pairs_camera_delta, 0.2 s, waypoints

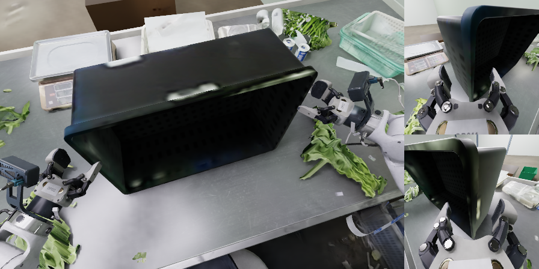R 289 -105 607, -81 -47 34, 58 -69 43, 95. L -287 54 522, 34 -79 51, 94 27 -21, 94. Camera 798, 0 -47 -88

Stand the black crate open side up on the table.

R: position x=-8 y=+13 z=+32 rotation rx=+1.9 ry=-0.4 rz=+1.4 grip=-9 | L: position x=+3 y=+12 z=+37 rotation rx=+1.5 ry=-1.1 rz=-1.1 grip=-8
